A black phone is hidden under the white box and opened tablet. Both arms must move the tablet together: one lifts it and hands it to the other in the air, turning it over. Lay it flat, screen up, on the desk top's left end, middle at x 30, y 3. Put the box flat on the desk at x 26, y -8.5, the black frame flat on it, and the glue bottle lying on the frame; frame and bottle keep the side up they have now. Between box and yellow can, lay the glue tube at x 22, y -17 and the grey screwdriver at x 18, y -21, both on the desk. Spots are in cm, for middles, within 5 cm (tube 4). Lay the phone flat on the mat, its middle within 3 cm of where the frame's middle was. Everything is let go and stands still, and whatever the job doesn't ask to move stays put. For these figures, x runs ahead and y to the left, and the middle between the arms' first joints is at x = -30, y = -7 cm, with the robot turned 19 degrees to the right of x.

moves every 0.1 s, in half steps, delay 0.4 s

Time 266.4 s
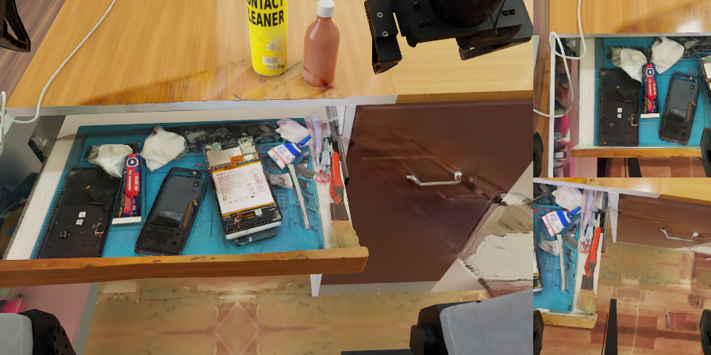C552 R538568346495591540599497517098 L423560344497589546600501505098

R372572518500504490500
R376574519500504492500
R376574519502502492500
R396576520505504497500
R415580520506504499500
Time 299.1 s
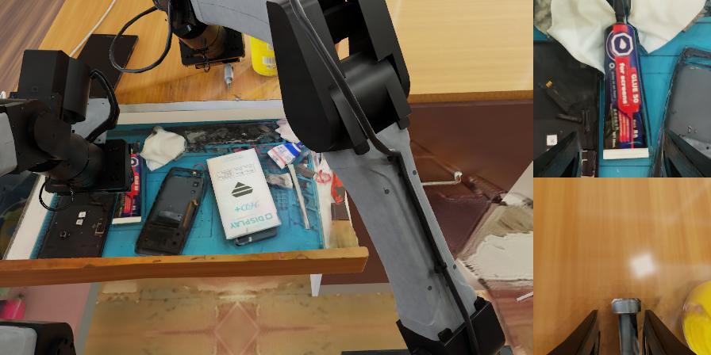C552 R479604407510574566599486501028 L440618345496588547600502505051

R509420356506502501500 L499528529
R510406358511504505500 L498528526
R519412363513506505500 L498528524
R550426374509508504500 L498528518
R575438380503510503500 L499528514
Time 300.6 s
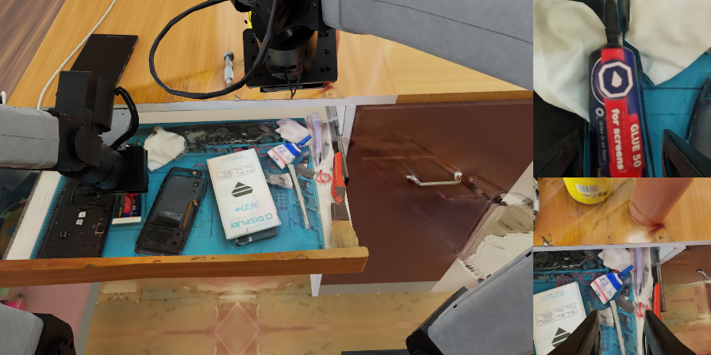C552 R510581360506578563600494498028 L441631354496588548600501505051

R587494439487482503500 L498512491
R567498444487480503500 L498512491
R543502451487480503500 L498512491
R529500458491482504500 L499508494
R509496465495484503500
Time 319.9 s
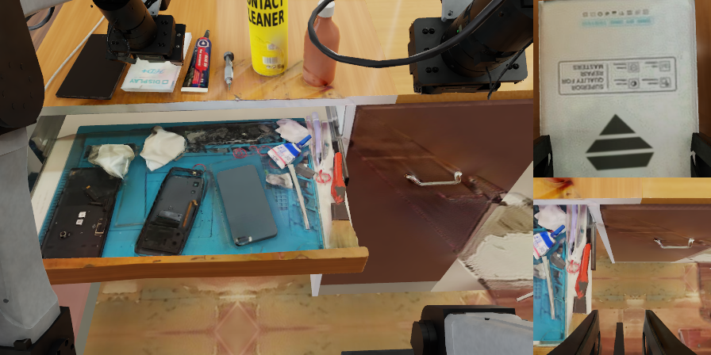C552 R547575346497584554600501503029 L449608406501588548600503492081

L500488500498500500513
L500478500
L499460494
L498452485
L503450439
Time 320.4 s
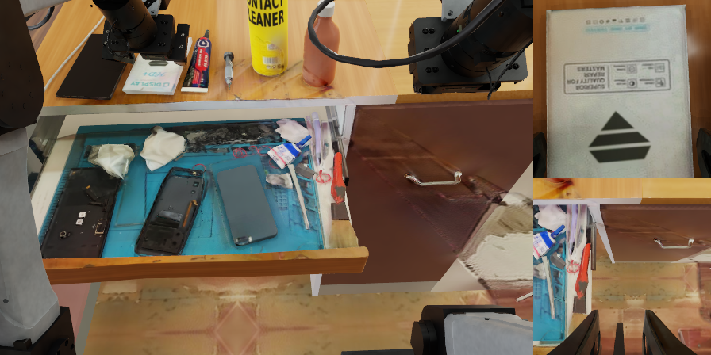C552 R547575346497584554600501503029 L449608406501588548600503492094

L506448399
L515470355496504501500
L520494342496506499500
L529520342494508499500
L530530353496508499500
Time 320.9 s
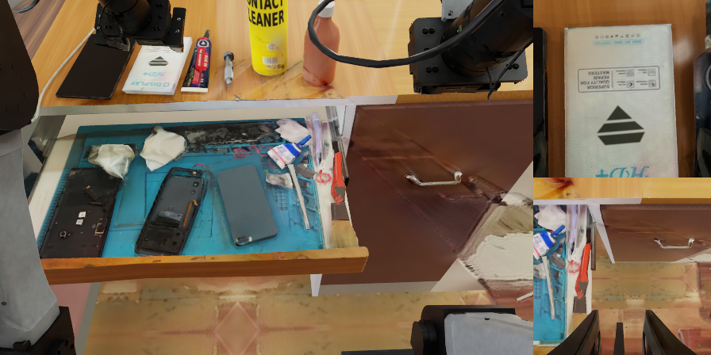C552 R547575346497584554600501503029 L449599403501587549600503492094

L529532359499508498500
L527528358499506498500
L526532360500506498500
L524538362499506498500
L516568386
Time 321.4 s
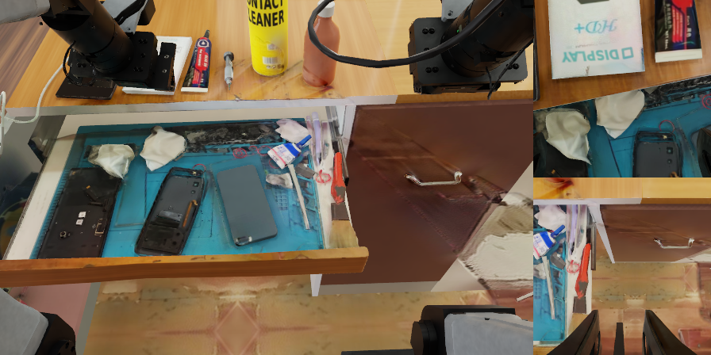C552 R547575346497584554600501503029 L452596370504588548599503487094

L509592414493500502500
L501604453491496504500
L500602484493494502500
L499574506500494502500
L501558513
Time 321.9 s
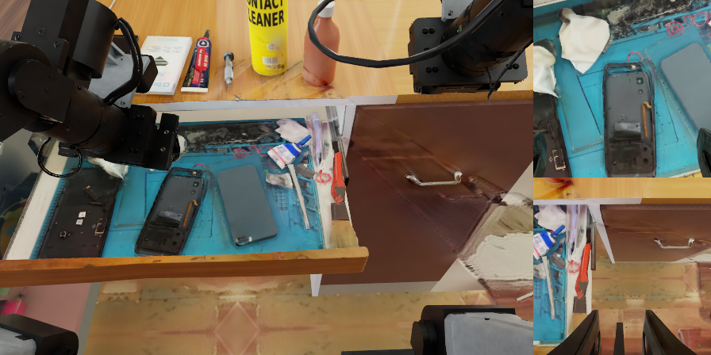C552 R547575346497584554600501503029 L457601341511586550598500479094

L501536511
L500526508
L501520504
L498522500495498503500
L497524495493498504500
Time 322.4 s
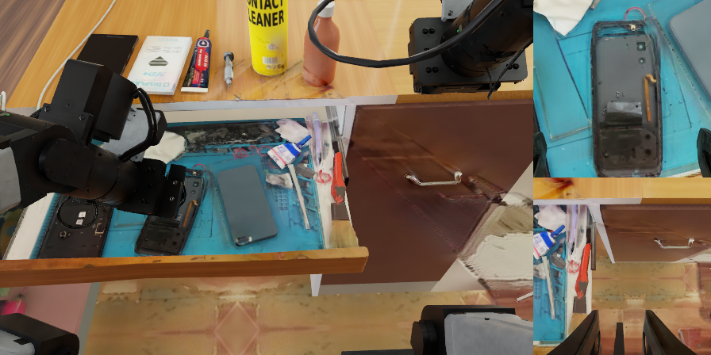C552 R547575346497584554600501503029 L457615336510587548598500480094

L498524493493498504500
L498522493493498504500
L497514495
L499506498
hold
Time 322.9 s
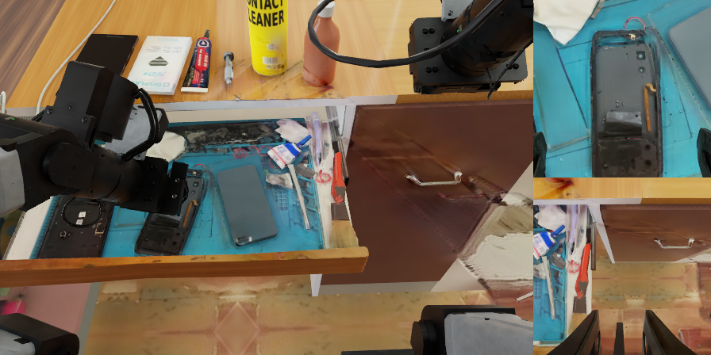C552 R547575346497584554600501503029 L458616338510586550598500480094

hold
hold
hold
L503514505
L505530512
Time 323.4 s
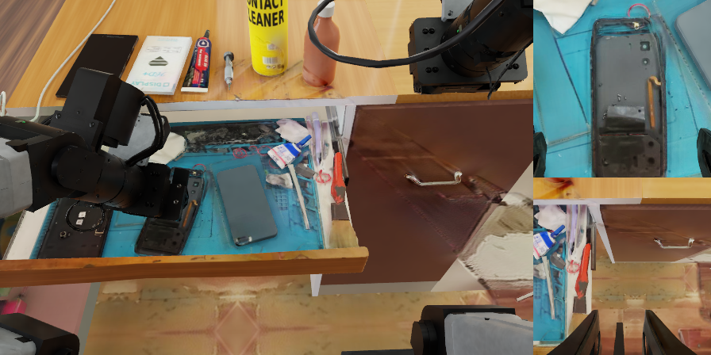C552 R547575346497584554600501503029 L457618337508588548598501481094

L508550518
L511552523
L512544528507498498500
L512520528509498496500
L510512527509498496500
L510510525509500498500
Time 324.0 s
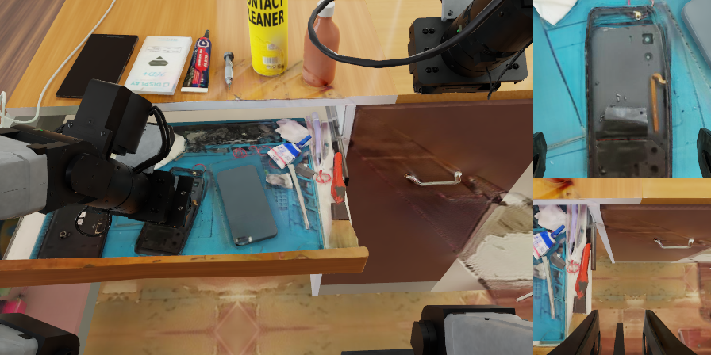C552 R547575346497584554600501503029 L458624337507589545598502481094

L507516520
L507518514
L505514514
L505512514
L505514514
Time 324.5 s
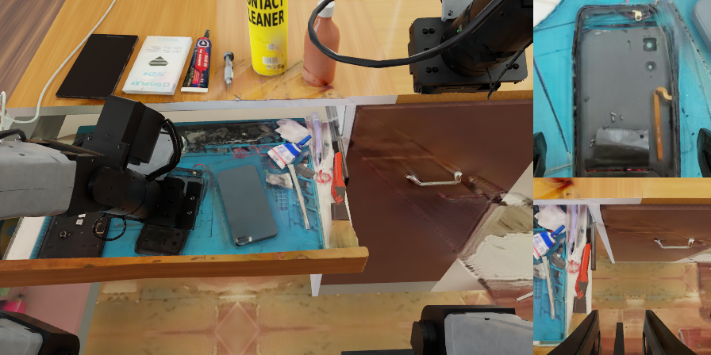C552 R547575346497584554600501503029 L459631341507588547598501482094

L503514511
L502510507
L503504505
L501500504
hold
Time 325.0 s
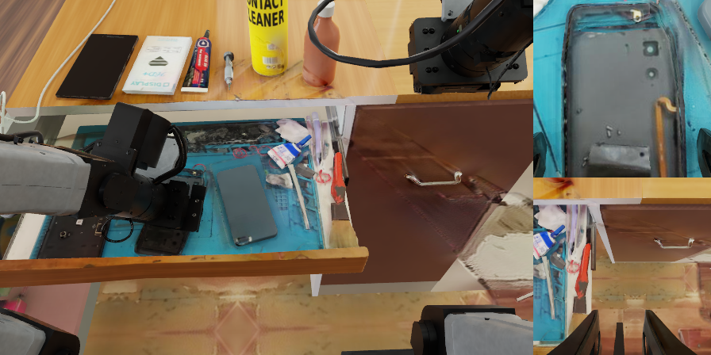C552 R547575346497584554600501503029 L460634342507588547598502481094

hold
hold
L500502500498498500460
L500502500500498500460
L500500502500498500460
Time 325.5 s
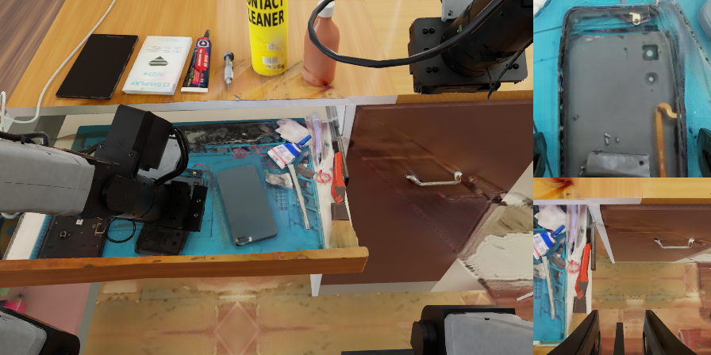C552 R547575346497584554600501503029 L460635343508587548598502481094

L500500500500500500460
L500500500500500500460
hold
hold
hold
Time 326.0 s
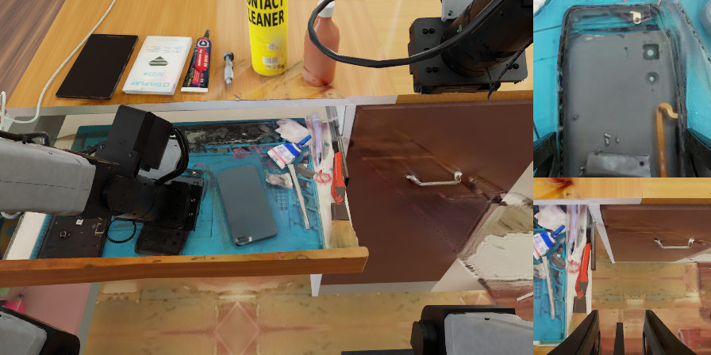C552 R547575346497584554600501503029 L460635343507587548598501482078

hold
L500472500
L500446500
L500404500
L501368504
L500354502
L495362495493500502490
L486384507489498503490
L477398525486498505490
L471430561486496505490
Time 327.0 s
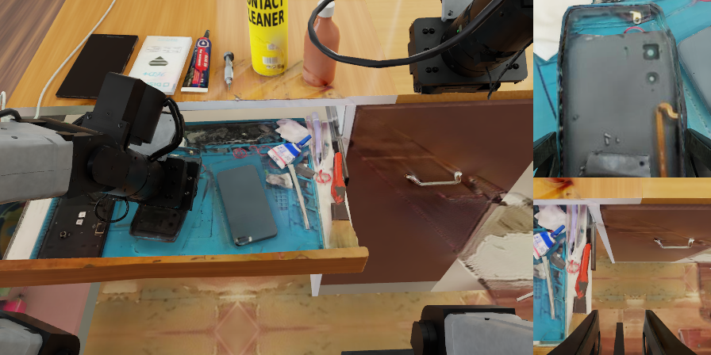C552 R547575346497584554600501503029 L461620346509586551598501482078

L471460585486498505490
L473488600489500503490
L477496610493502502490
L479492618498502500490
L480486625502500499490
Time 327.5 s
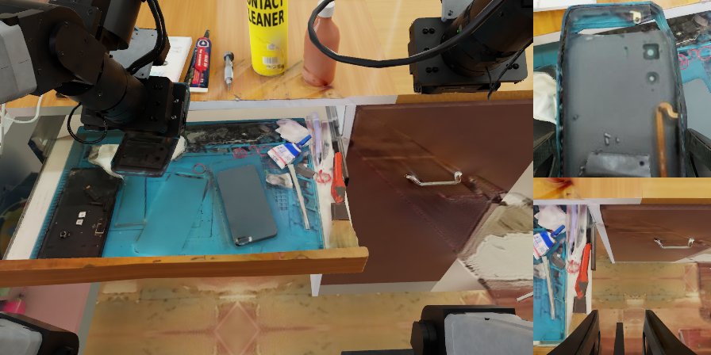C552 R547575346497584554600501503029 L459597357506585552599502486078

L480484625
L481486619502500499490
L481488609
L482492597498500500490
L483504576
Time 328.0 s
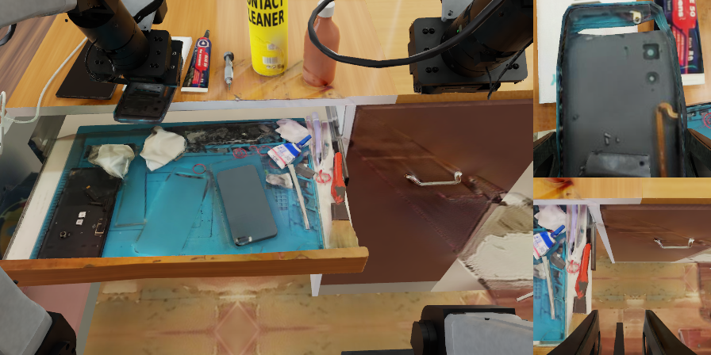C552 R547575346497584554600501503029 L453598381501588548599504491078

L485518560
L488534530
L493542511
L497534503
L497530503
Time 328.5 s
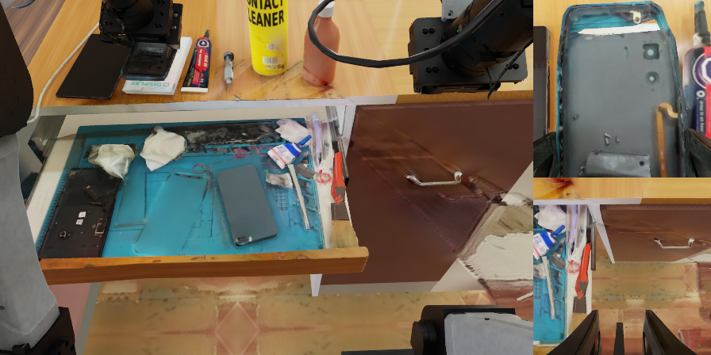C552 R547575346497584554600501503029 L450598404499587550600505493078

L499518506
L499510506
L499504506
L497504503
L498506501
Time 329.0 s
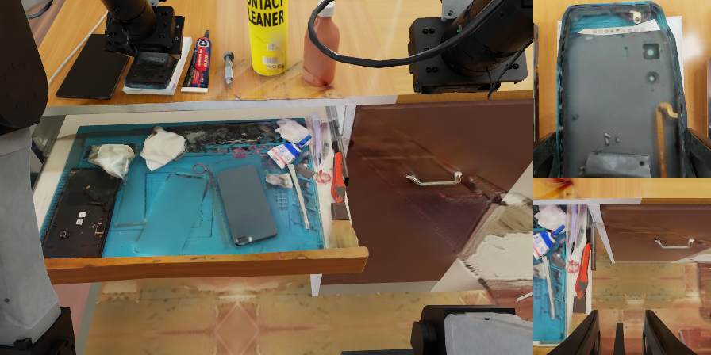C552 R547575346497584554600501503029 L449605406499588547600505493078

L498506501
L498504501
hold
hold
hold
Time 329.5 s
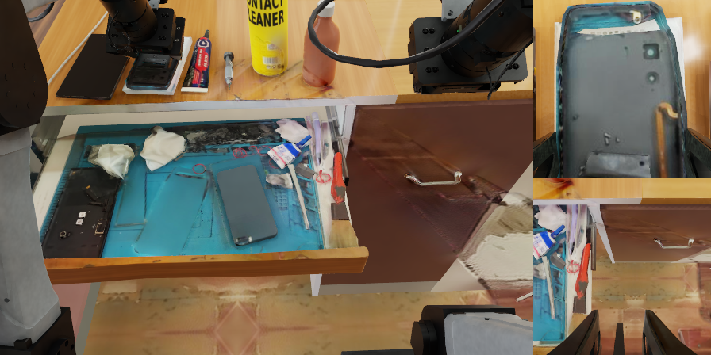C552 R547575346497584554600501503029 L449606407499588548600505493078

L502502500500498500514
L500500500500498500510
L500488500500498500509
L500478498
L500458492
